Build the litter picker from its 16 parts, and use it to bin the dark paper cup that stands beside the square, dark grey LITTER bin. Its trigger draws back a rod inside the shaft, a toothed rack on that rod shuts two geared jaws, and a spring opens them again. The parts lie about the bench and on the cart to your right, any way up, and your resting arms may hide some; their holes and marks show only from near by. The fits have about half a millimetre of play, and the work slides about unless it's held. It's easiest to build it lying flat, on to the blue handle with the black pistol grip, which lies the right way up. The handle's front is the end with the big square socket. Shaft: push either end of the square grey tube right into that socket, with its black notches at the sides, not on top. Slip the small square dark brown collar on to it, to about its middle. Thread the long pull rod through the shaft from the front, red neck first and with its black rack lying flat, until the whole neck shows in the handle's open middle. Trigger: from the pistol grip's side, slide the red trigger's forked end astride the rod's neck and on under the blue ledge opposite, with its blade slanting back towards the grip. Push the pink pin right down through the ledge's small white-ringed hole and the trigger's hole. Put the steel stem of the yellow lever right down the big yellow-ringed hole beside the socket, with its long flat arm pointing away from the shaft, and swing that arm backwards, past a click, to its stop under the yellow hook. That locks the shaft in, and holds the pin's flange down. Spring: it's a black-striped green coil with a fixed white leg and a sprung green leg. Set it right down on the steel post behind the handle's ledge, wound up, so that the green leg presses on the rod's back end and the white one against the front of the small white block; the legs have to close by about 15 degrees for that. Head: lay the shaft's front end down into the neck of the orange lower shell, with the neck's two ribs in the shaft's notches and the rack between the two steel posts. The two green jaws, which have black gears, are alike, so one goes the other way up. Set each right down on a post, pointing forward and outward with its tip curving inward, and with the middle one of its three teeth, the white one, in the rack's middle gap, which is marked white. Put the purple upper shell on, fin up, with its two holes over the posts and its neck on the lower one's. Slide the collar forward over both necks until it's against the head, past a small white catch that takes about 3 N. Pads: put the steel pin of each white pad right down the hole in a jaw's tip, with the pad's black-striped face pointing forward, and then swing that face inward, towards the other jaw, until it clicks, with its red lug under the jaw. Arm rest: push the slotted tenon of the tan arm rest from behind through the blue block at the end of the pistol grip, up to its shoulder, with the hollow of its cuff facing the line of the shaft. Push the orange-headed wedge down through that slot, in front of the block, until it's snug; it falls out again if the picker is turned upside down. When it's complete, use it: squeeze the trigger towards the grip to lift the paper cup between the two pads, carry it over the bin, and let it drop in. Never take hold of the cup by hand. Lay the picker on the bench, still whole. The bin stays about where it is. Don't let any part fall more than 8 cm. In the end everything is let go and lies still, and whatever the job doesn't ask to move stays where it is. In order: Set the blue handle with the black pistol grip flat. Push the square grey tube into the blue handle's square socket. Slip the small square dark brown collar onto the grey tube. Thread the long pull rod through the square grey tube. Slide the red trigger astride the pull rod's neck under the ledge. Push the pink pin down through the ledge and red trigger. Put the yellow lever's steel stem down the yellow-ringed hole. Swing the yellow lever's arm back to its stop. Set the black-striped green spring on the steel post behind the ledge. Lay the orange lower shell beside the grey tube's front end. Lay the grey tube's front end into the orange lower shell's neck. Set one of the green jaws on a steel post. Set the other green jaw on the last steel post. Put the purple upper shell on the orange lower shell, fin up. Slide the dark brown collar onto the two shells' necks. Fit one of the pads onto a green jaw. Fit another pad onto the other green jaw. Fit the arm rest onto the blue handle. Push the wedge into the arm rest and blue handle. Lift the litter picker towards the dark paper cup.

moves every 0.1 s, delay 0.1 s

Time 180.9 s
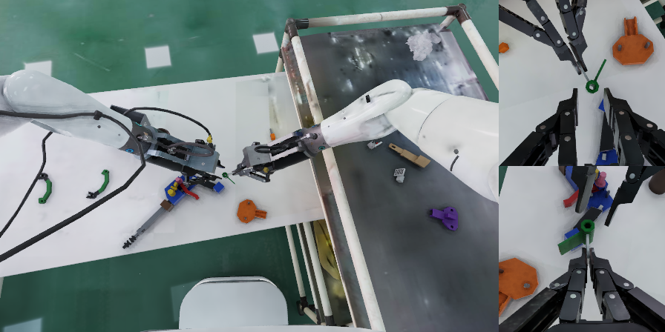C572 R497672302432573491473487595002e583561275 L489667301556583501477516404028e400554264

L503509499
L503508499
L503508499
L502508499
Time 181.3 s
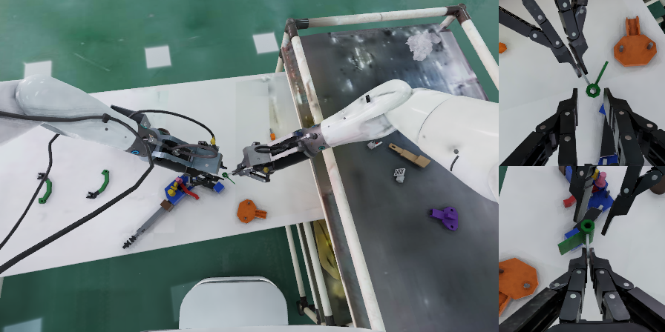C572 R497672302432573491473487595002e583561275 L490670301556583501477516404028e402556265

L501506499
L500503499500500500472
L499502499500500500472
L499502499500500500482
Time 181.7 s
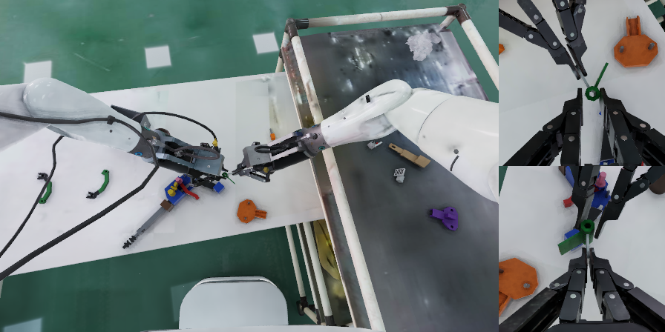C572 R497672302432573491473487595002e583561275 L491671301556583501477516404017e403557265

L499501500500500500485
L498501500500499500485
L498501500500499500485
hold
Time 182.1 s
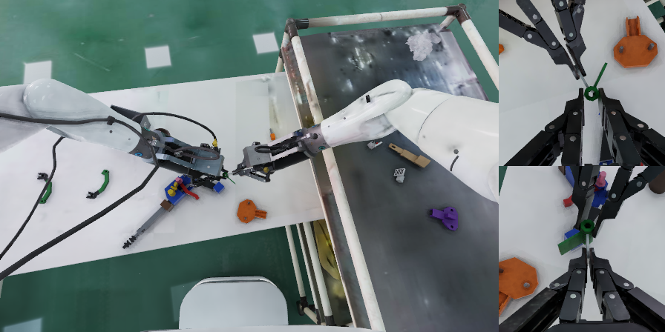C572 R497672302432573491473487595002e583561275 L491672300556583501477516404015e403557264

hold
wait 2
R500500500500500500514
R500500500500500500508
R500500500500500500505
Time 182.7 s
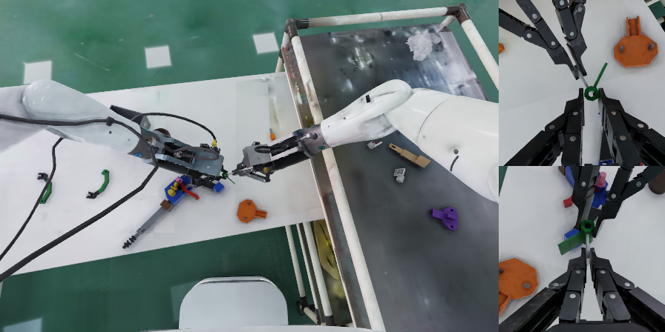C572 R497672302432573491473487595007e583561275 L490672300556583501478516404015e402557264

L502500500
L502500500
L502499499
L503499499
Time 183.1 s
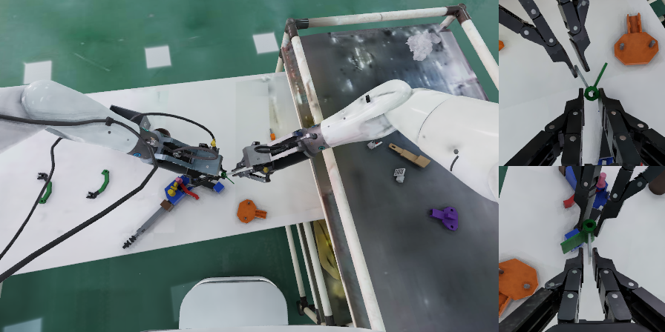C572 R496672301432573490473487595009e583561275 L490672301555583501478516404015e402557264

L502499499
hold
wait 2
R504497500
R508493501
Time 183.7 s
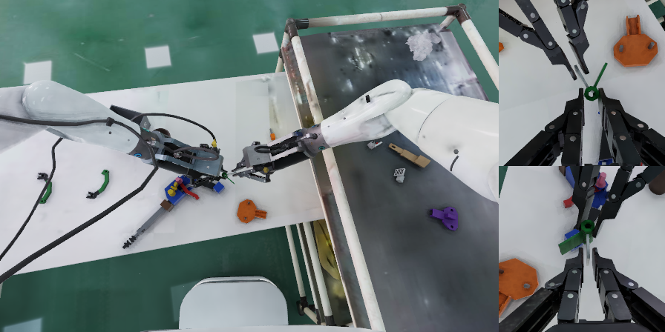C572 R497672301432573490473487595009e583561275 L490672300556583501478516404015e402557264

R516485503
R521480503 L499500501
R520483504 L489502503498496500490
R516489503 L478504505497492499490
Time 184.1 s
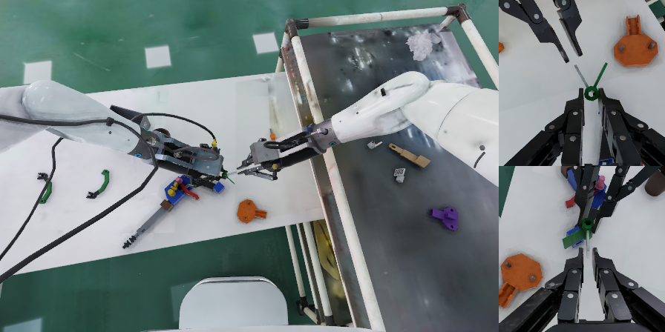C572 R501666302432573490473487595009e588557274 L490672301556583501478516404015e402557263

R508495501 L457507508494483499490
R504498500 L442509509492477499490
L432510512492474500490
L432511512493473501490
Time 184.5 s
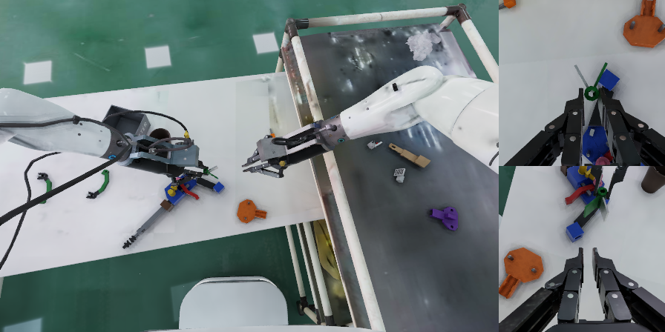C572 R504664303432573491473487595009e590555274 L473674304556582508502508400016e395557256

L434516512494473502490
L436521513496474503490
L443528511497477503490
L450533510498480503490
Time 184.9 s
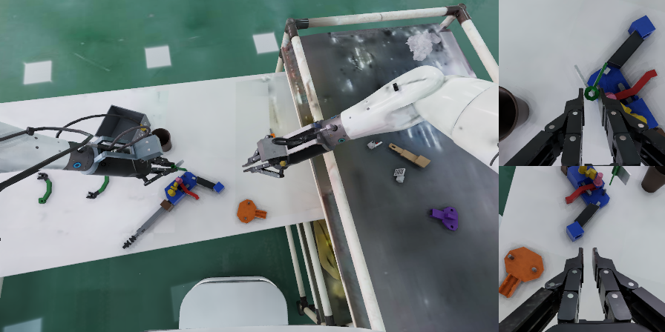C572 R504664303432573491473487595009e590555274 L448682309548585521538501407016e389557247

L466527506498486503490
L481518504499491502490
L492508503500496500490
L496503500
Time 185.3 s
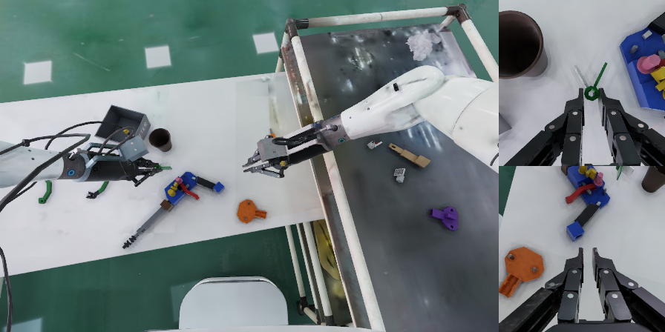C572 R504664303432573491473487595009e590555274 L435691311541587527553501415016e390561244

hold
hold
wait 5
L500503500
L500505500
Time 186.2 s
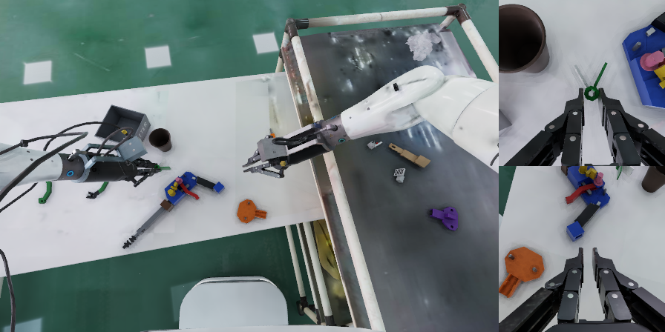C572 R504664303432573491473487595009e590555274 L435691311541587528554501416016e391562244

L500507500
L500507500
L500507500
L500505500
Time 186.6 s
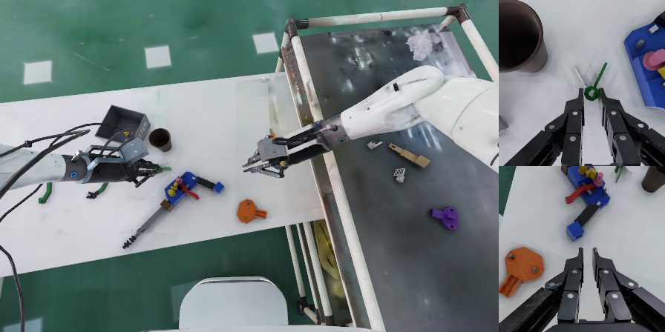C572 R504664303432573491473487595009e590555274 L435694311541587528554501416016e392564244

L500505500
L500506500
L499504499
hold
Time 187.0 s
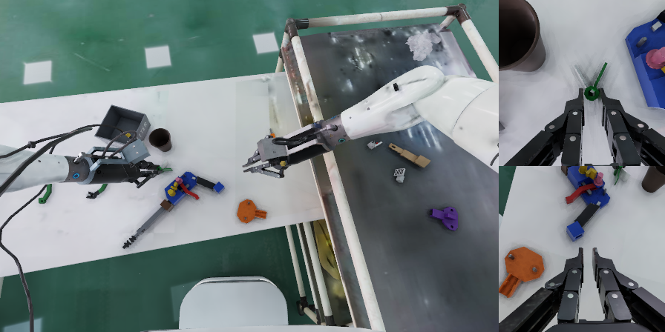C572 R504664303432573491473487595009e590555274 L435696311541587528554501416016e394566245

hold
hold
L499500500500500500522
L499500500500500500522
L499500500500500500519
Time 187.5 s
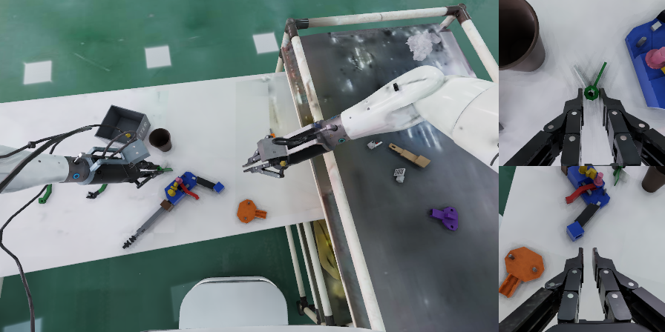C572 R504664303432573491473487595009e590555274 L435696311541587527554501416024e394566245

L500500500500500500506
hold
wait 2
L498496499
L496491497
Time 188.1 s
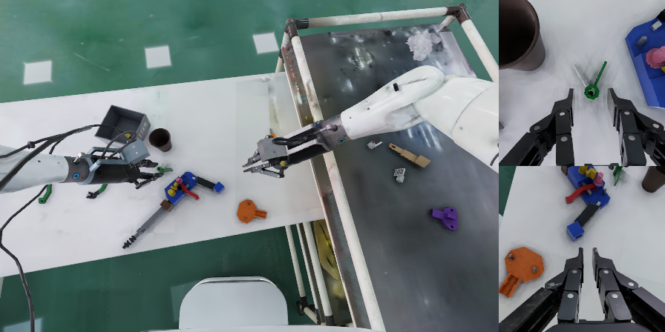C572 R504664303432573491473487595009e590555274 L435696311542587528554501416036e394565245

L490484495497503502500
L486480494495505503500
L492481499489511509514
L497487498483516516514
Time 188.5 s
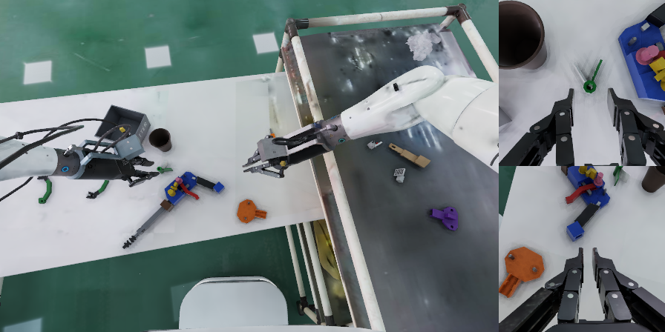C572 R504664303432573491473487595009e590555274 L432690309540589520551496414038e392559249

L506489506488515521510
L505494504495509517500
L501498501497511522500
L497498504499506522500
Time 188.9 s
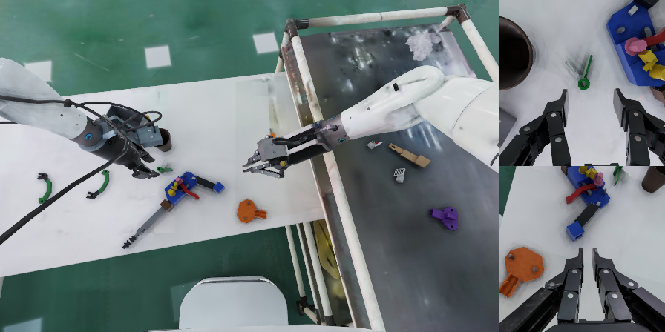C572 R504664303432573491473487595009e590555274 L433687309518598500541493409049e403551268

L508495507502507516500
L498499502501504509500
L497500501500503503500
L497500501
